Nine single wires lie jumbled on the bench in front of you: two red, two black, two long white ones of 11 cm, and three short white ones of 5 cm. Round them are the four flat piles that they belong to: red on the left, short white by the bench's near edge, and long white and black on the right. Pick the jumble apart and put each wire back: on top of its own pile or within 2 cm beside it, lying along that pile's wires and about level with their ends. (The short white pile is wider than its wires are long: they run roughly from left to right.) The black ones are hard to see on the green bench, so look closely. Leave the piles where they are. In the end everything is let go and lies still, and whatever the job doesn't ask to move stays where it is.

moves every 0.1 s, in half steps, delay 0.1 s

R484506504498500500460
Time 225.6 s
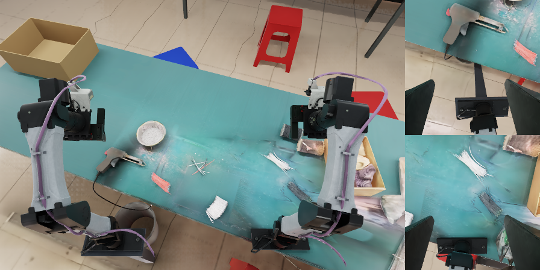C558 R581669355499587549600501500087 L403671353501589546600500499087

R469514506496502501460
R439536515490506501460
R418554522488508502469
R398576524482514502478
R389594528480520501493
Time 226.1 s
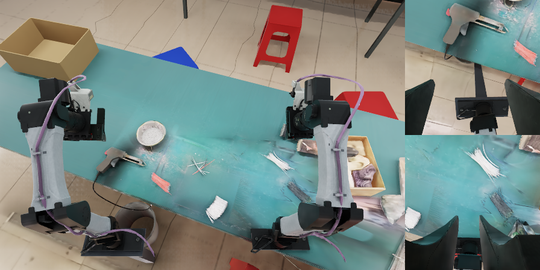C558 R569675358497590544600502503022 L403671353501589546600500499087

R383606531478524501500
R383608529478526501500
R385608528478526501500
R383608529480524503500
R383610529480524503500
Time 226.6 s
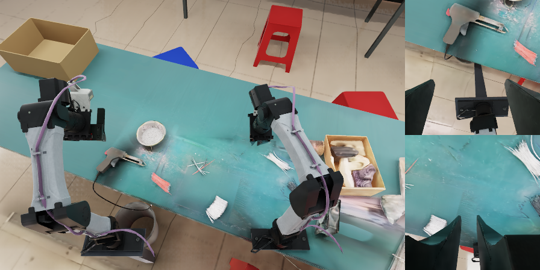C558 R543698364498596529600503497019 L403671353501589546600500499087

R381612527480522503500
R381612527480522503500
R375604534483522506500
R376588538487520510500
R378578537490518512500
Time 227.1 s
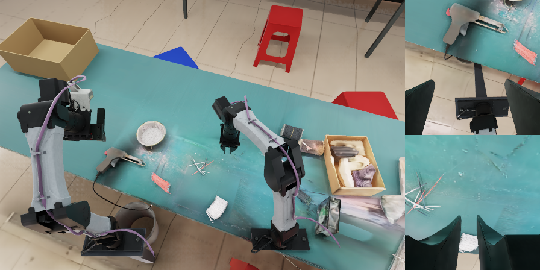C558 R520724368502599511599500487019 L403671353501589546600500499087

R397562531493516511500
R413550524495512511500
R436526519497510510500
R450512519501506510500
R466500515503504508500
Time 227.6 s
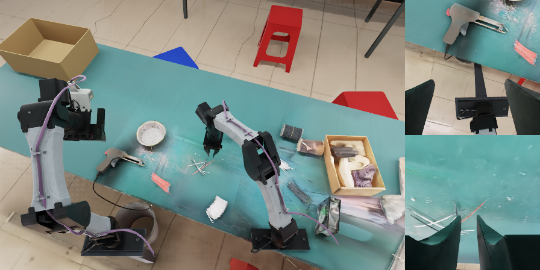C558 R506738372499600503598501479019 L403671353501589546600500499087

R473494512503502506500
R477494509505502505500
R479494507
R480496505
R482496504
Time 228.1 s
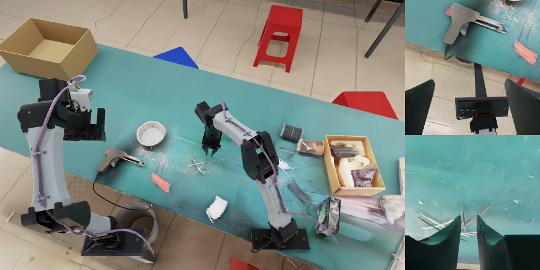C558 R504739373498600503597503477019 L403671353501589546600500499087

R485496506
R489496506
R495498505
hold
hold
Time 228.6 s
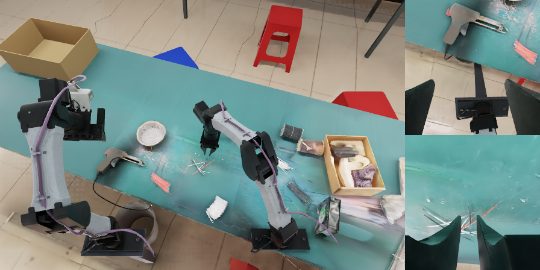C558 R502738373496600505597505477019 L403671353501589546600500499087

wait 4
R495504495498496500500
R490508489498494498500
R490516483495492497500
R489524479495492497500
R498528482493494495500
R504532483493496493500
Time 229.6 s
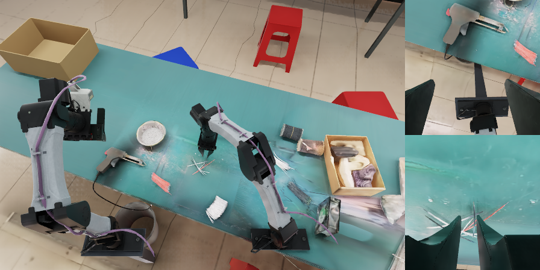C558 R499740371497600503598504480019 L403671353501589546600500499087

R510534484491498493500
R512532486491498493500
R512524488493498495500
R511518490495498495500
R511516490495498497500
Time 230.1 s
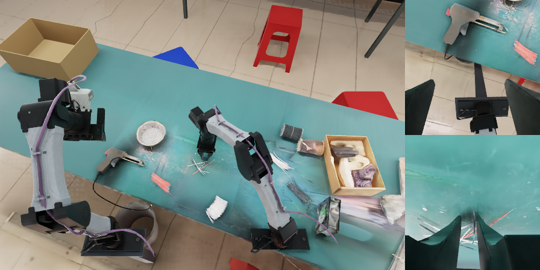C558 R499744370499600500598501480019 L403671353501589546600500499087

R511516490495498497500
R511516490495498497500
R510516488495498497500
R511516490495498497500
R510516488495498497500
R511516490495498497500
R510516488495498495500
R505510495498500498482
R500504500500500500482
R500504500500500500493
R502504498
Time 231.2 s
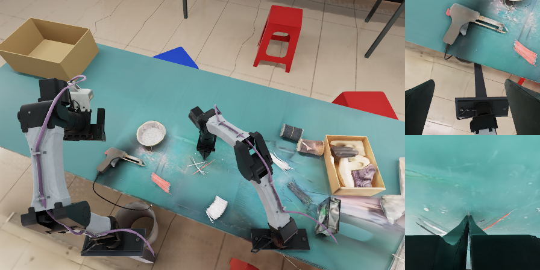C558 R499744371498600501598502481000 L403671353501589546600500499087

R502496500
R500490500502500502500
R499472504506500503500
R497454505509500507500
R514442502511500509500
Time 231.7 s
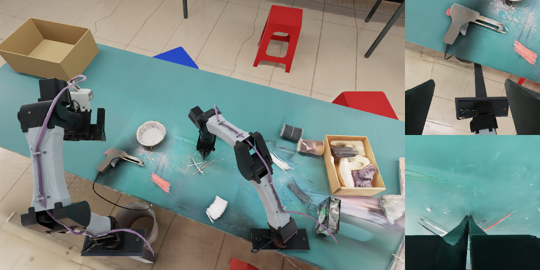C558 R498744371498600502598503481000 L403671353501589546600500499087

R530432498513500508500
R531438494509500507500
R525456494506500503500
R522478497
R523488493
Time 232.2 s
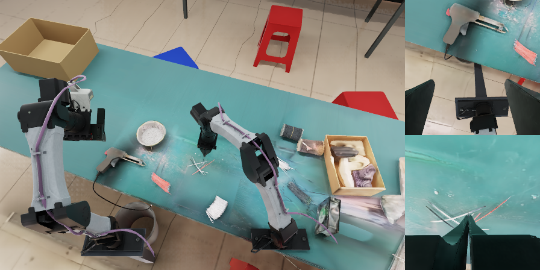C558 R499737371494600507598508481000 L403671353501589546600500499087

R522486495
R522484495
R516482498
R508482501
R504490499
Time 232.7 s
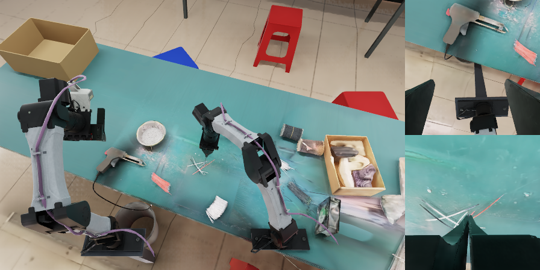C558 R501736371494600507598508480000 L403671353501589546600500499087

hold
R504504497
R504504497
hold
hold
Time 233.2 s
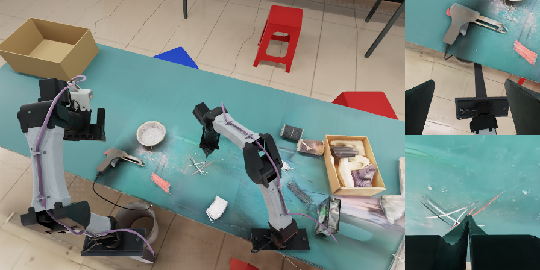C558 R501735370493599508598508481000 L403671353501589546600500499087

hold
R518496496500494500500
R533490489498490500500
R566482479500480500500
R589476471500472500500
R618474461498460500500
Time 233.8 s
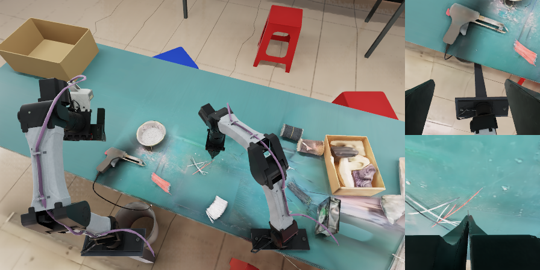C558 R510735367495600505599505486000 L403671353501589546600500499087

R633478457498450500500
R644486449498444500500
R646492447498438500500
R646498447498436500500
R646502449498434500500
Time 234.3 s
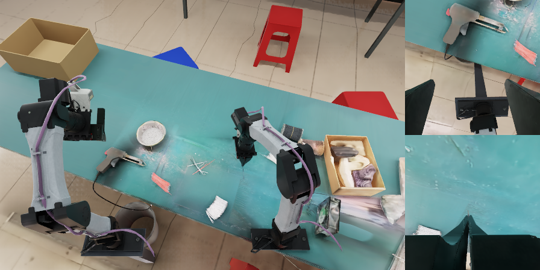C558 R542730356497600502599502511000 L403671353501589546600500499087

R647508451498434500500
R647512453498432500500
R639518456500434500500
R632524459500434498500
R613528468500440498500
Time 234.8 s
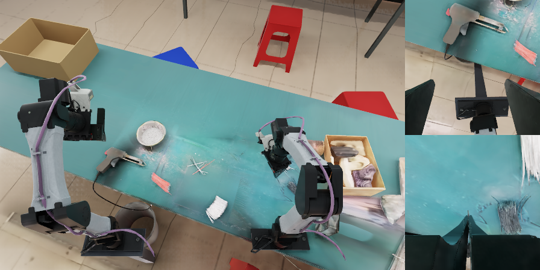C558 R574731344498600499591502541000 L403671353501589546600500499087

R595530475500446498500
R570530482500454498500
R551530487498462500500
R531526494498472500500
R520522497500480500500
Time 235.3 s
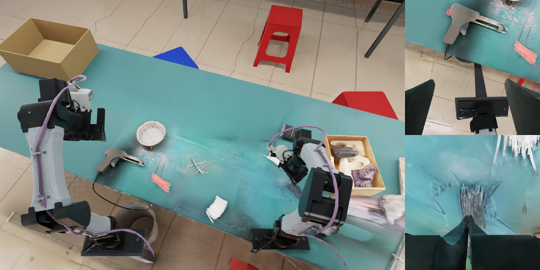C558 R591737338500600499578501562000 L403671353501589546600500499087

R512518500498486500500
R506514499498490502500
R502512502498494502500
R500512502
R498510502
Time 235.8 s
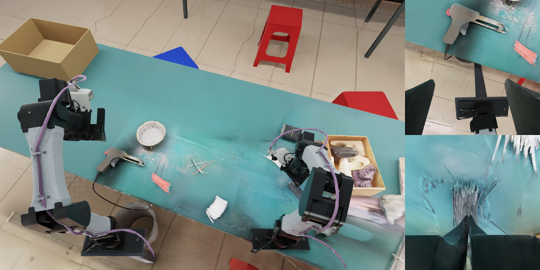C558 R593738337501600499573500568000 L403671353501589546600500499087

R498510502
R498510502
R498510502
R496510501
R496510499
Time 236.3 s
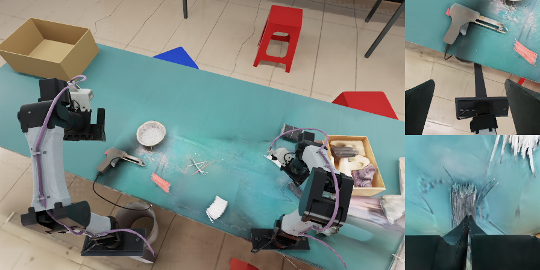C558 R594738338501600500573499568000 L403671353501589546600500499087

R496506499
R496504501
hold
hold
hold
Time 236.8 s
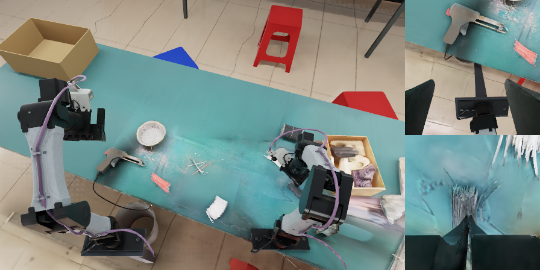C558 R594739337500600498573501568000 L403671353501589546600500499087

hold
hold
hold
hold
R500498500502500500517
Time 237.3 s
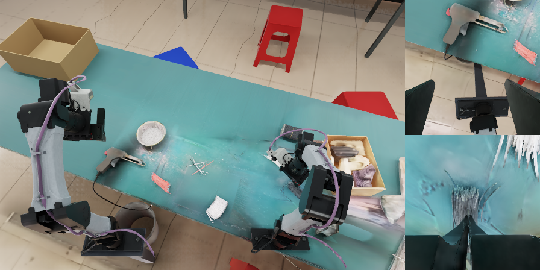C558 R593740337500600498573501568000 L403671353501589546600500499087

R500498502502500500517
R501488504506500497513
R503476508510500497500
R491466509510502497500
R477458509508504499500
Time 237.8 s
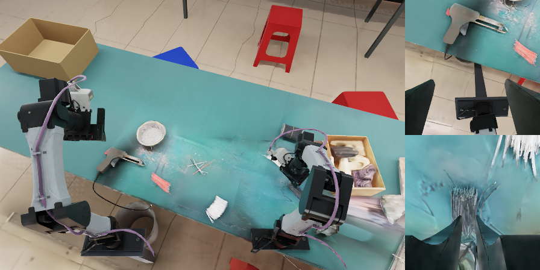C558 R593739338500600500573500568017 L403671353501589546600500499087

R440450517506506499500
R411444527508508499500
R376442538512512500500
R356448536512520500500
R339458535510526503500
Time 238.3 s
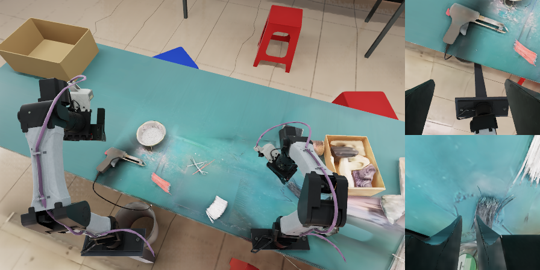C558 R577733340500600500571500571017 L403671353501589546600500499087

R335466533509530505500
R334480527505532505500
R334488523503530504500
R330492524503530504500
R330494526503530506500
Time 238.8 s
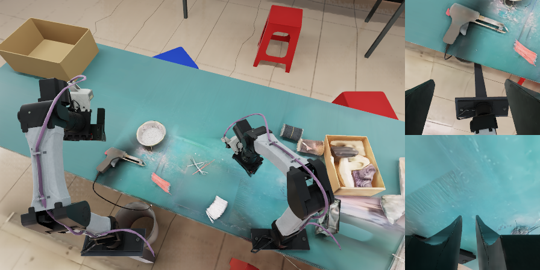C558 R542730346498600503575499566017 L403671353501589546600500499087

R330500526503530506500
R332504526503528506500
R342508522503524504500
R351512521503522504500
R381514517503520504500
